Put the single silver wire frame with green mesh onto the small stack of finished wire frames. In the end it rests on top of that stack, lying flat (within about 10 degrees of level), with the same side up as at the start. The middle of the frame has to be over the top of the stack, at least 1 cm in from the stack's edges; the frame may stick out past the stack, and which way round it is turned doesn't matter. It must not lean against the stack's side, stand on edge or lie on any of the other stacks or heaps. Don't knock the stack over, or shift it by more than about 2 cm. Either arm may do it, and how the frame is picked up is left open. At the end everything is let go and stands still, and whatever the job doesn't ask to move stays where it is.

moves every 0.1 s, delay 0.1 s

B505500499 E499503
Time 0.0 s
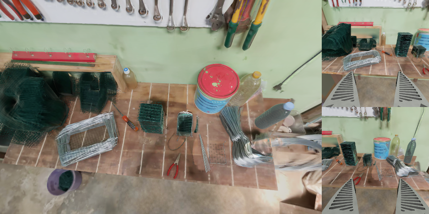C567 R535667213504541591600496498119e516650057 L415672215499547588600501500119e402651060 E500527

B510500499
B515500500
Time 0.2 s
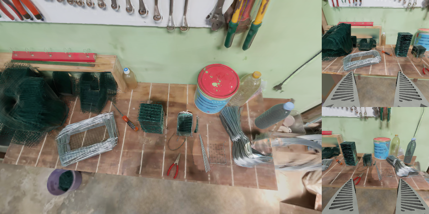C567 R535667213504541591600496498119e516650058 L415672215499547588600501500119e402651061 E500527

B519500500
B521500500
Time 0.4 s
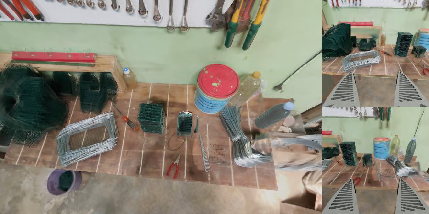C567 R535667215504541591600496498119e516650059 L415672217499547588600501500119e403651062 E500527

B522500500
B522500500
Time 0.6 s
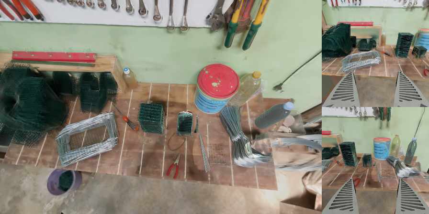C567 R535667217504541591600496498119e516650062 L416672219499547588600501500119e403651065 E500527

B522500500
B523500500
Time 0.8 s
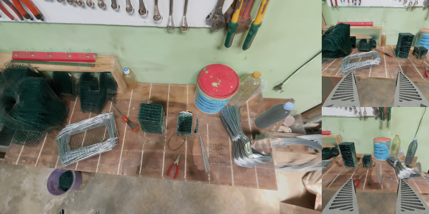C567 R535667220504541591600496498119e516650064 L416672222499547588600501500119e403651067 E500527

B523500499
B523500499
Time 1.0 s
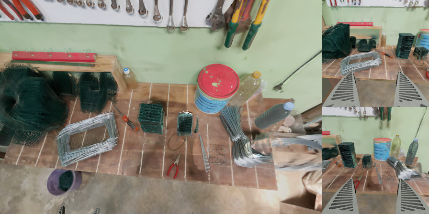C567 R535667222504541591600496498119e516650067 L416672224499547588600501500119e403651070 E500527

B523500500
B522500500
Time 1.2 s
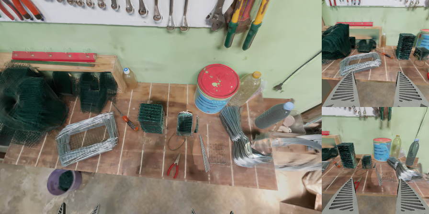C567 R535667225504541591600496497119e516650069 L416672227499547588600501500119e403651073 E500527

B522500500
B522500500
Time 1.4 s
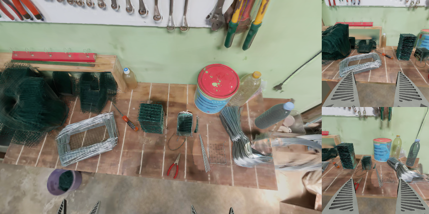C567 R535667227504541591600496497119e517650072 L416672230499547588600501500119e403651075 E500527

B522500500
B523500500
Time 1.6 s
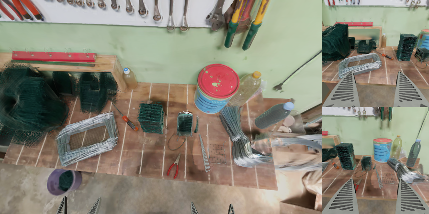C567 R535667230504541591600496497119e517650074 L416672232499547588600501500119e403651078 E500527

B523500500
B523500500
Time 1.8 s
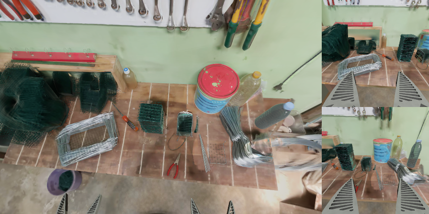C567 R535667232504541591600496497119e517650077 L416672235499547588600501500119e403651080 E500527

B523500500
B523500500
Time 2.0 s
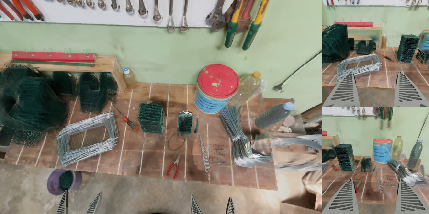C567 R536667235504541591600496497119e517650080 L416672237499547588600501500119e403651083 E500527

B522500500
B522500500
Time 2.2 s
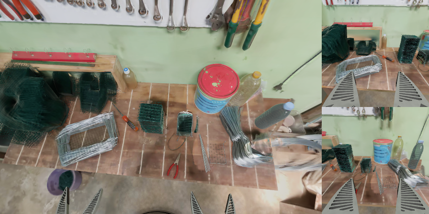C567 R536667238504541591600496497119e517650082 L416672240499547588600501500119e403651085 E500527

B522500500
B522500500
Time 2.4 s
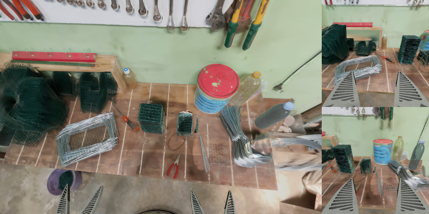C567 R536667240504541591600496497119e517650085 L416672242499547588600501500119e403651088 E500527

B523500500
B523500500
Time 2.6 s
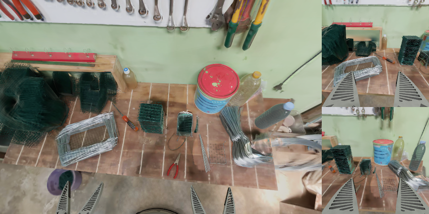C567 R536667243504541591600496497119e517650087 L417672245499547588600501500119e404651090 E500527

B523500500
B523500500
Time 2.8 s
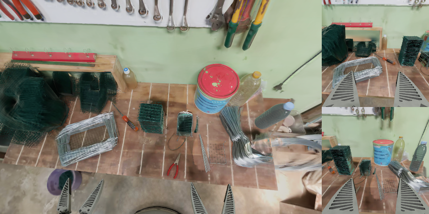C567 R536667245504541591600496497119e517650090 L417672247499547588600501500119e404651093 E500527

B523500500
B522500500
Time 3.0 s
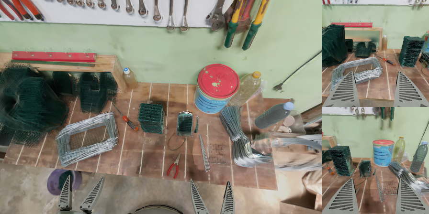C567 R536667248504541591600496497119e517650092 L417672250499547588600501500119e404651096 E500527

B522500500
B522500500
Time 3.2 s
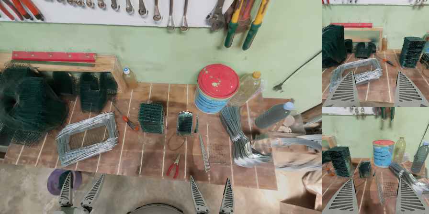C567 R536667250504541591600496497119e517650095 L417672253499547588600501500119e404651098 E500527

B522500500
B523500500
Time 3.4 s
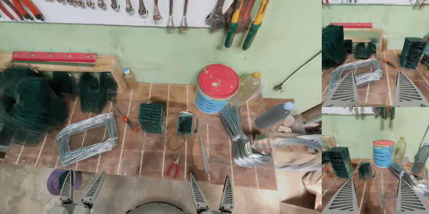C567 R536667253504541591600496497119e518650097 L417672255499547588600501500119e404651101 E500527

B523500500
B523500500
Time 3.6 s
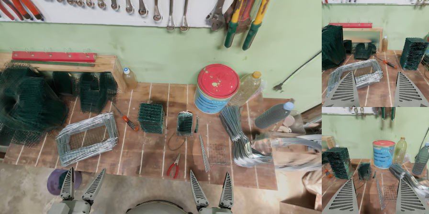C567 R536667255504541591600496497119e518650100 L417672258499547588600501500119e404651103 E500527

B523500500
B523500500
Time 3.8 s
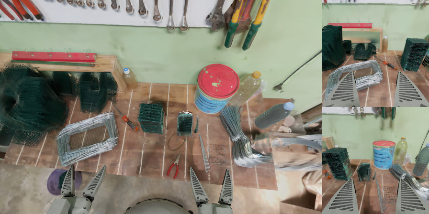C567 R536667258504541591600496497119e518650103 L417672260499547588600501500119e404651106 E500527

B523500500
B522500500
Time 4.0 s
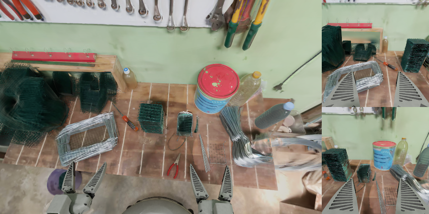C567 R537667261504541591600496497119e518650105 L417672263499547588600501500119e404651108 E500527

B522500500
B522500500
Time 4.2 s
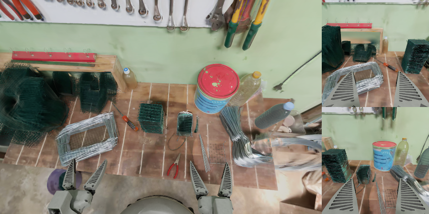C567 R537667263504541591600496497119e518650108 L417672265499547588600501500119e404651111 E500527

B522500500
B523500500
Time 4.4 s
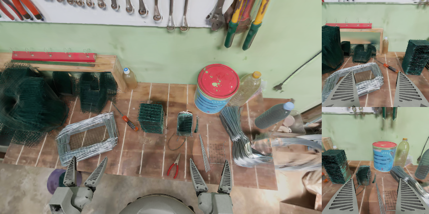C567 R537667266504541591600496497119e518650110 L417672268499547588600501500119e404651113 E500527

B523500500
B523500500
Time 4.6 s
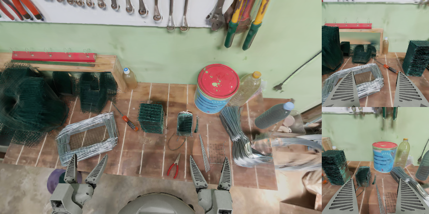C567 R537667268504541591600496497119e518650113 L418672270499547588600501500119e405651116 E500527

B523500500
B523500500
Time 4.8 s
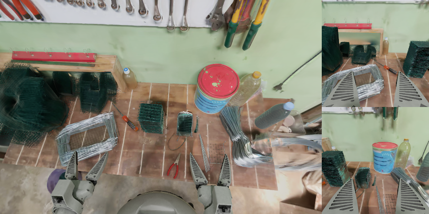C567 R537667271504541591600496497119e518650115 L418672273499547588600501500119e405651119 E500527

B522500500
B522500500
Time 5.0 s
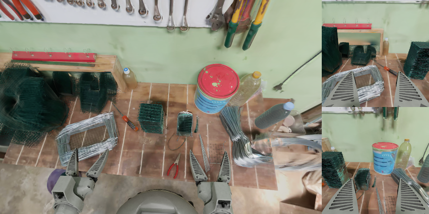C567 R537667273504541591600496497119e518650118 L418672276499547588600501500119e405651121 E500527

B522500500
B522500500
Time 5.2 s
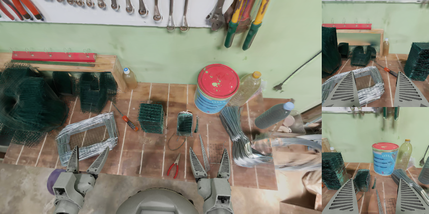C567 R537667276504541591600496497119e518650120 L418672278499547588600501500119e405651124 E500527

B523500500
B523500500
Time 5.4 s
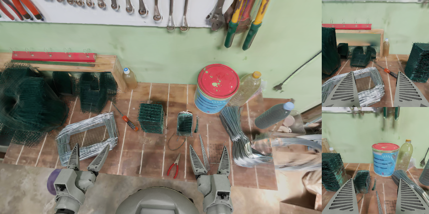C567 R537667278504541591600496497119e518650123 L418672281499547588600501500119e405651126 E500527

B523500500
B523500500
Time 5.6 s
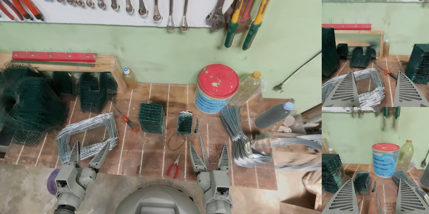C567 R537667281504541591600496497119e519650126 L418672283499547588600501500119e405651129 E500527

B523500500
B522500500
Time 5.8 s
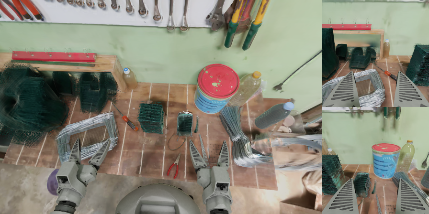C567 R537667284504541591600496497119e519650128 L418672286499547588600501500119e405651131 E500527

B522500500
B522500500
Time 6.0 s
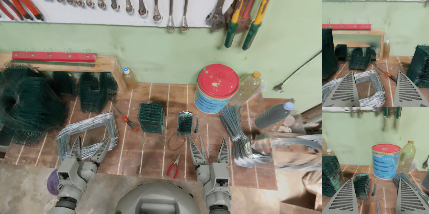C567 R538667286504541591600496497119e519650131 L418672288499547588600501500119e405651134 E500527

B522500500
B523500500
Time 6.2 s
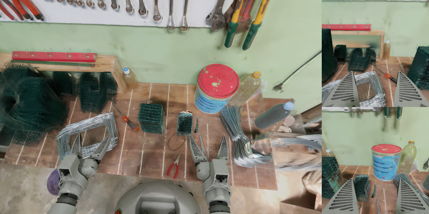C567 R538667289504541591600496497119e519650133 L418672291499547588600501500119e405651136 E500527

B523500500
B523500500
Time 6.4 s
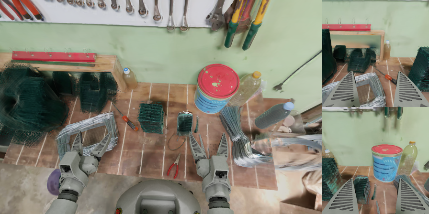C567 R538667291504541591600496497119e519650136 L418672293499547588600501500119e405651139 E500527

B523500500
B523500500
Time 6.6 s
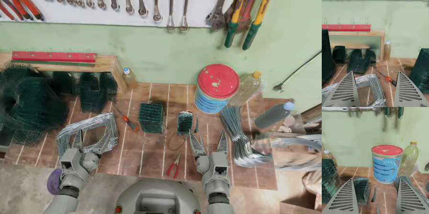C567 R538667294504541591600496497119e519650138 L419672296499547588600501500119e406651142 E500527

B522500500
B517500500
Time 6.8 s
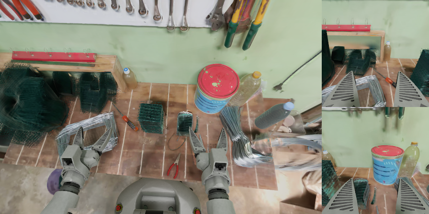C567 R538667296504541591600496497119e519650141 L419672299499547588600501500119e406651144 E500527

B512500500
B508500500
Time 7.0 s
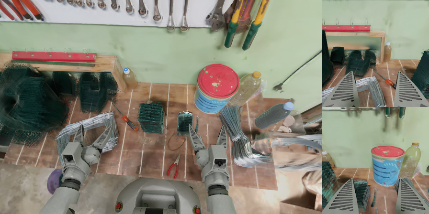C567 R538667298504541591600496497119e519650143 L419672301499547588600501500119e406651146 E500527

hold
hold
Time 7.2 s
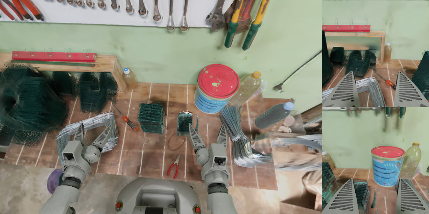C567 R538667299504541591600496497119e519650144 L419672301499547588600501500119e406651147 E500527

hold
hold
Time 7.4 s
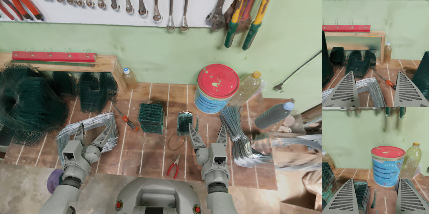C567 R538667299504541591600496497119e519650144 L419672301499547588600501500119e406651147 E500527

hold
R506507496498500500500
R511515492497499500500
R518525487495499500491
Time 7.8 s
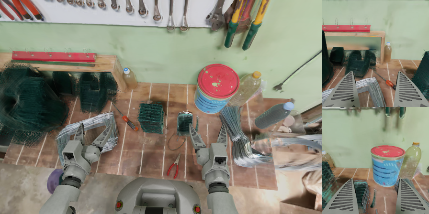C567 R540669298503543590600496498119e521650143 L419672301499547588600501500119e406651147 E500527

R520531484494498500491
R519530484494498500500
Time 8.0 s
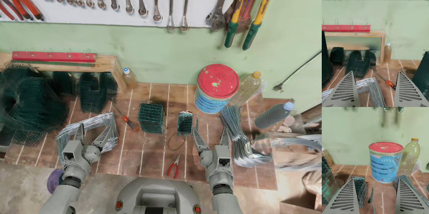C567 R543674296502546589600496500109e524651142 L419672301499547588600501500119e406651147 E500527

R520531485494499500495
R520533485493499500495
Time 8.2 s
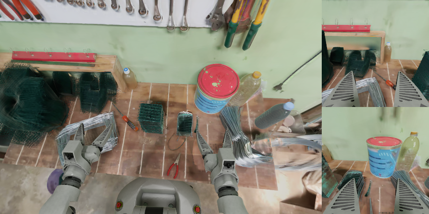C567 R547679293501549587600496501107e526652141 L419672301499547588600501500119e406651147 E500527

R518532485494499500500
R517533486494499499495
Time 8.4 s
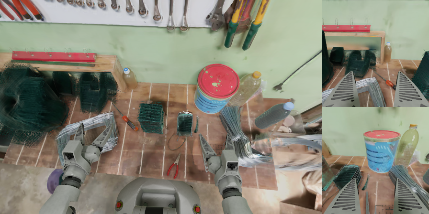C567 R550685291500552585600496502104e529652141 L419672301499547588600501500119e406651147 E500527

R516534487495499500495
R515530489495499500500
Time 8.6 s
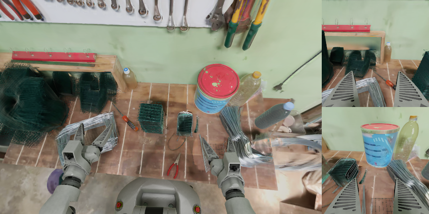C567 R553692288500555583600496503099e531653140 L419672301499547588600501500119e406651147 E500527

R510520492497499500500
R506516494498499500500
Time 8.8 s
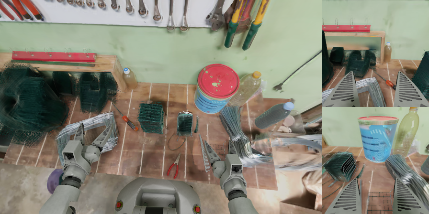C567 R555696287499557582600496503099e533653139 L419672301499547588600501500119e406651147 E500527

R506517494
R506518494498500500500
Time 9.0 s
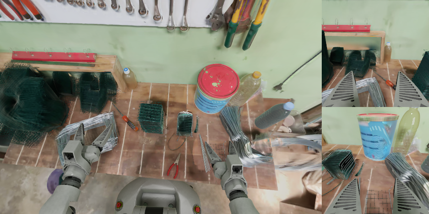C567 R556699286499558582600496504099e533653139 L419672301499547588600501500119e406651147 E500527

R505515495
R503512496498500500500
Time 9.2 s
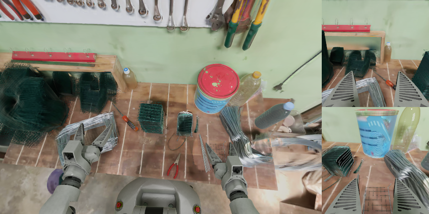C567 R557701286499559581600496504099e534653138 L419672301499547588600501500119e406651147 E500527

R503510496
R502508497
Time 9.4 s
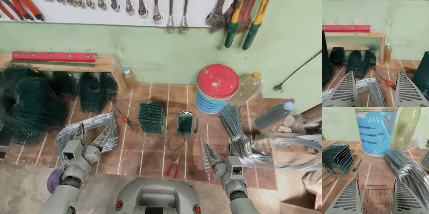C567 R558703285499560580600496504099e534653138 L419672301499547588600501500119e406651147 E500527

R502507498499499501500
R503509497
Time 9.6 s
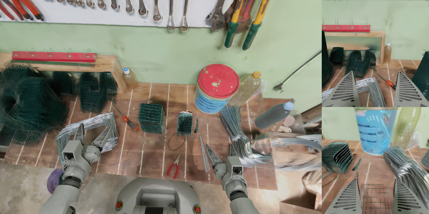C567 R558705285498560580600496505099e535653138 L419672301499547588600501500119e406651147 E500527

R504507497
R502504498
